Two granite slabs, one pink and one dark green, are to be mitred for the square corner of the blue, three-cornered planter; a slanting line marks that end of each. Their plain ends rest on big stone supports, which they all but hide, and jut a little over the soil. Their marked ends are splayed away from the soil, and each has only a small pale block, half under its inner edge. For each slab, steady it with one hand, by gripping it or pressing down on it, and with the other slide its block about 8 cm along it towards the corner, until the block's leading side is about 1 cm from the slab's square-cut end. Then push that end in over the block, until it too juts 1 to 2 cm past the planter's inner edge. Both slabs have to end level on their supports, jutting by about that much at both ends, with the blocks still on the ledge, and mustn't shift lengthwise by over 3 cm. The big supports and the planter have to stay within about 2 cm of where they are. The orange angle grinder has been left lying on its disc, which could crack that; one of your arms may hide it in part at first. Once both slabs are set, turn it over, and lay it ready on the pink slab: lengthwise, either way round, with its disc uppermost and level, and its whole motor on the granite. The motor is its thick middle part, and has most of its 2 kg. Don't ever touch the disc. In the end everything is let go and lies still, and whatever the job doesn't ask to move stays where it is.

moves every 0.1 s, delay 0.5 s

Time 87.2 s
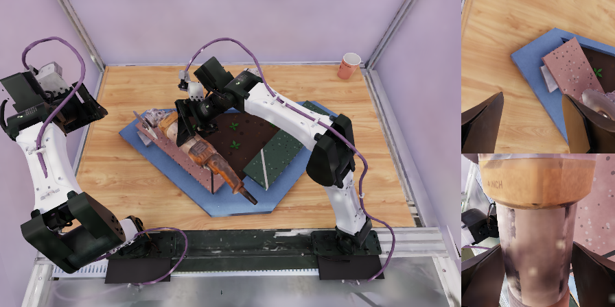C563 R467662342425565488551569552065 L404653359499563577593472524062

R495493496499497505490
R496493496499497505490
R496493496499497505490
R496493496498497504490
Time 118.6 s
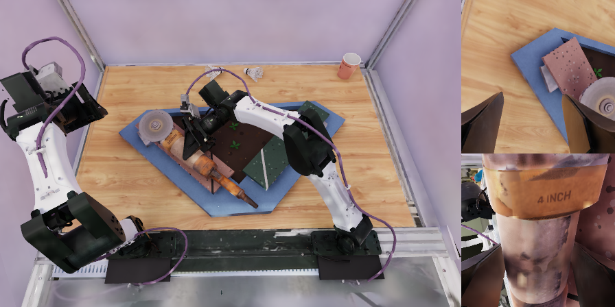C563 R466684342421543457525587542065 L403653359499563577593472524062

R504512511501508492490
R504512511501508492490
R504512511501508492490
R504512511501508492490
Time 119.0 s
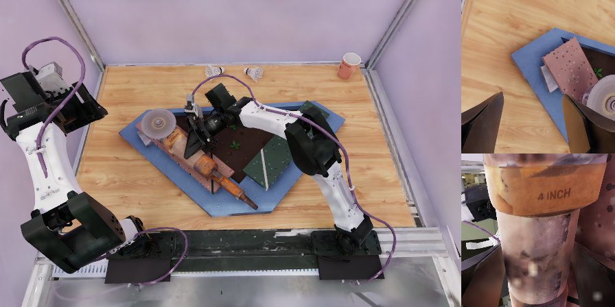C563 R466684342417535457520591536065 L403653359499563577593472524062

R504512510502508492490
R504512510502507492490
R504512511502507492490
R504512511502507492490
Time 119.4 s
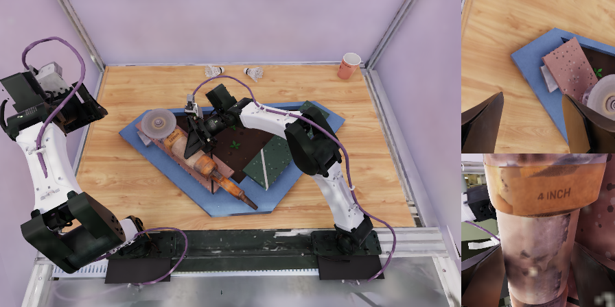C563 R466684342417535457520591536065 L403653359499563577593472524062

R504512511502507492490
R504512510502507492490
R505514506500504494490
R506517502498501495490
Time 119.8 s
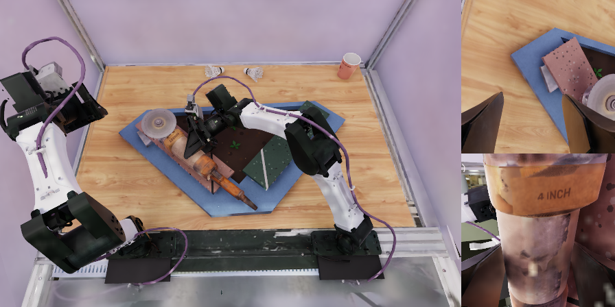C563 R466684342416535458520591535065 L403653359499563577593472524062

R506517502498501495490
R505516502499502495490
R505516503499502496490
R505516503499502496490
R505516503499502495490
R505516502498502495490
R505516502499502495490
R505515503499501496490
R505515503499501496514
R504515503499501496508
R504515503499502496507
R504519504500503494500
R503519508501504494500
R502518510502505494500
R501517511503505495500
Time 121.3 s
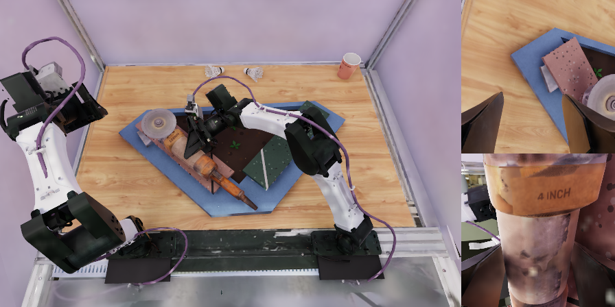C563 R466683341416533456518592535073 L403653359499563577593472524062

R502516511503505495506
R503515511502504495506
R507509515503504497513
R510506519504504498510
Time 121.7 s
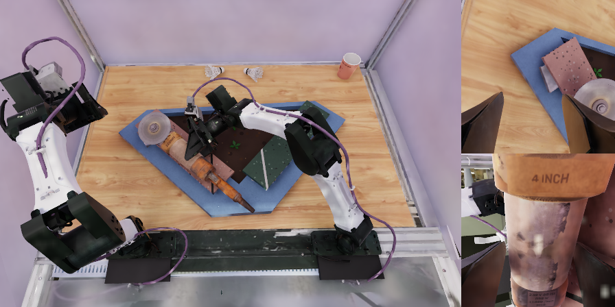C563 R467683339417532454518593533071 L403653359499563577593472524062

R516501524504504499508
R520498527505504498500
R526492532504504498500
R530486538503505498500
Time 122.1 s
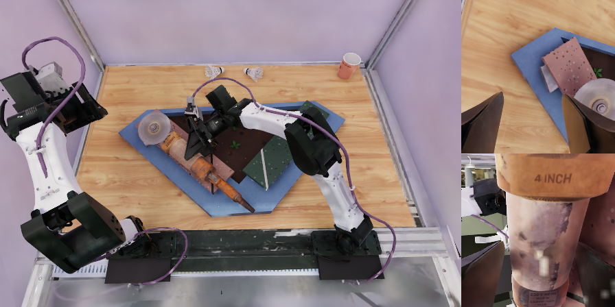C563 R467682339417531453517593532077 L403653359499563577593472524062

R530482537503506500500
R528478533505506502500
R525476529506507504500
R519472523508505505500
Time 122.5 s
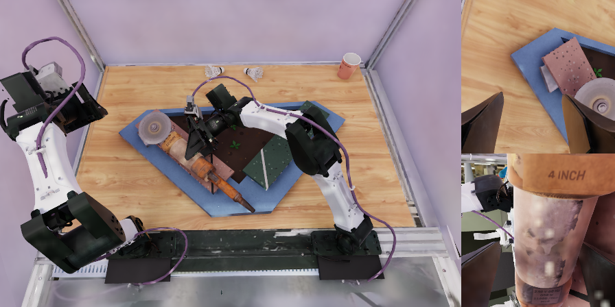C563 R469682339418531452516593534083 L403653359499563577593472524062

R516469518509505506500
R516466517510505506500
R513466516510504507500
R508466517510504507500
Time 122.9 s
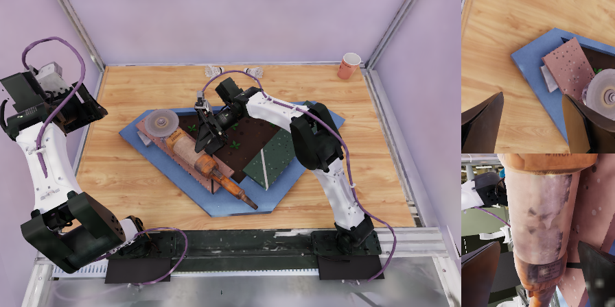C563 R477682346418534453522593528084 L403653359499563577593472524062

R503466515510503508500
R501465514510502508500
R500462514510502509500
R499460514510501510500
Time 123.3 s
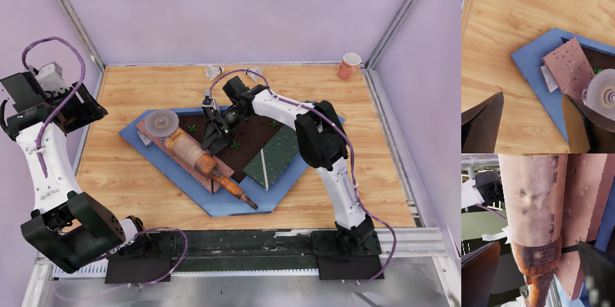C563 R481682347418534454524593527084 L403653359499563577593472524062

R499460514510501510500
R498463512509501509500
R497472508507500508500
R497485503503499505500
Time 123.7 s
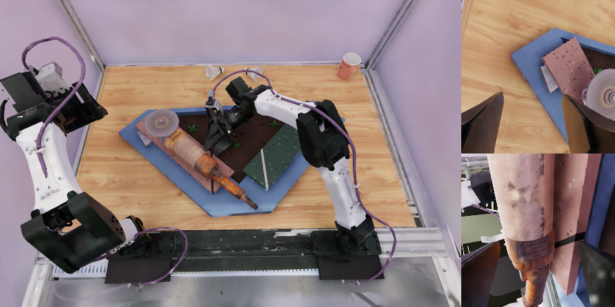C563 R483684347418536456527593527084 L403653359499563577593472524062

R497497499
R499505497497499500500
R499508497496499499500
R500509497496500499500
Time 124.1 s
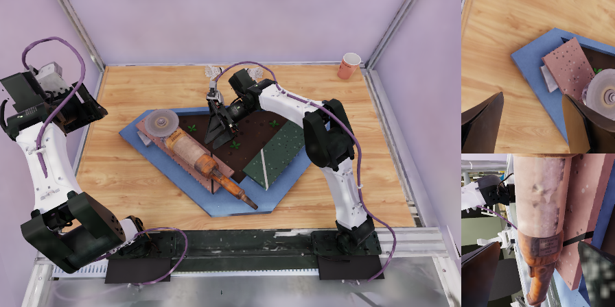C563 R483674351415535461521591535084 L403653359499563577593472524062

R500509498497500498500
R500510498497500498500
R500510498497500498500
R500510498498500498500
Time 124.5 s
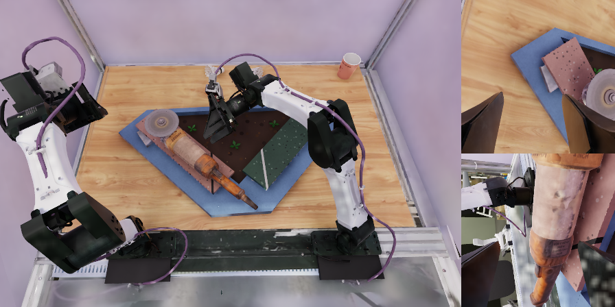C563 R482671351414532461517591537084 L403653359499563577593472524062

R501509498498500498500
R501508499
R501506499
R501504499
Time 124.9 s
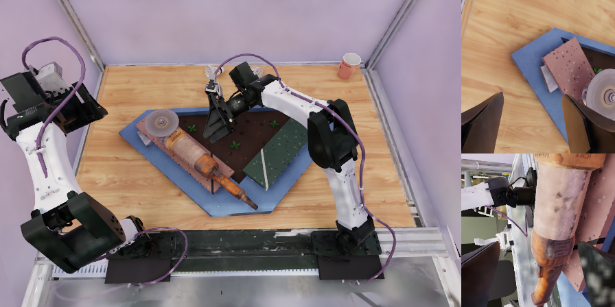C563 R482671351414532460517592537084 L403653359499563577593472524062

hold
hold
hold
hold
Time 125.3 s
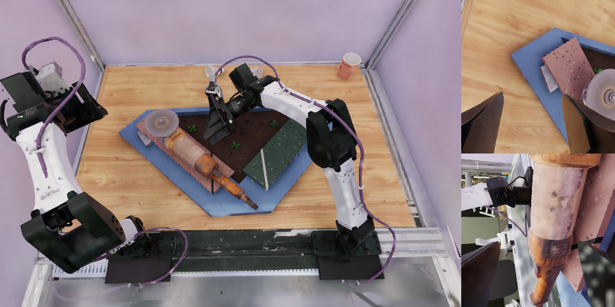C563 R482673351414532460518592535084 L403653359499563577593472524062

hold
hold
hold
hold
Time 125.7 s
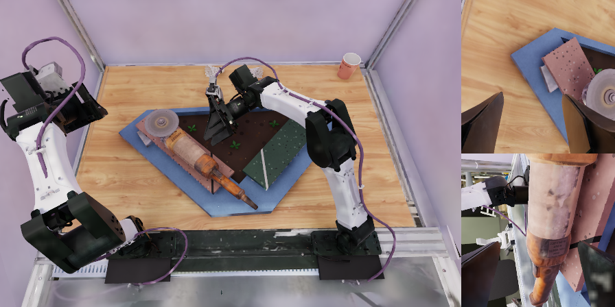C563 R482673351414532460518592534084 L403653359499563577593472524062

hold
hold
hold
hold
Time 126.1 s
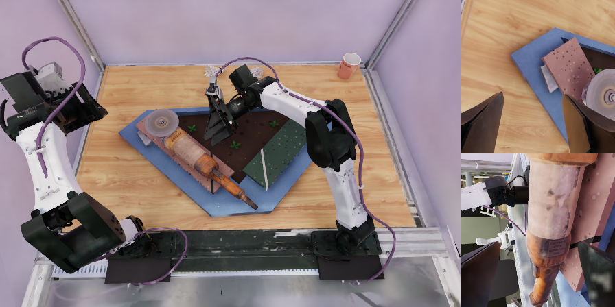C563 R482673351414532460518592534084 L403653359499563577593472524062

hold
hold
hold
hold
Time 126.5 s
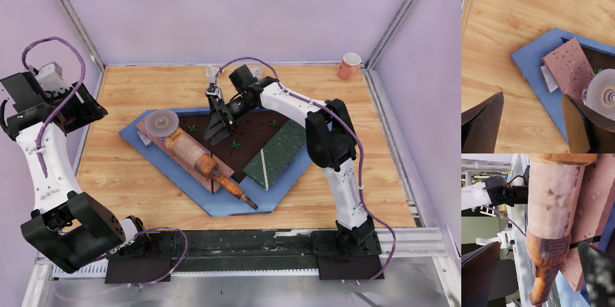C563 R482674351414532460518592534084 L403653359499563577593472524062

done
